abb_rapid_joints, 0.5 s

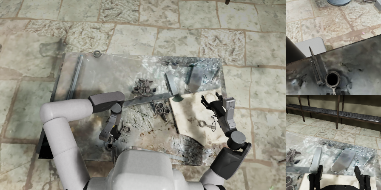R joints -5 11 35 -126 -2 47 51, 459 -323 234, 92 26 -29, 27 -96 1, 70. L joints -97 29 134 -90 -8 -59 -67, 253 192 23, -52 16 -84, 29 96 0, 24. Camera 46 22 1132, 41 0 -91, 5 -100 2
T_ROB_R: MoveAbsJ [-5.3,10.8,34.6,-126.3,-1.7,47.4,51.0], vmax, fine, tool0;
T_ROB_R: g_MoveTo 70.4;
T_ROB_L: MoveAbsJ [-97.2,28.8,134.4,-89.6,-8.4,-59.3,-66.7], vmax, fine, tool0;
T_ROB_L: g_MoveTo 24.5;

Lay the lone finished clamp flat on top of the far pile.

T_ROB_L: MoveAbsJ [-106.8,32.5,137.4,-93.1,-20.0,-53.0,-68.5], vmax, fine, tool0;
T_ROB_L: g_MoveTo 54.3;
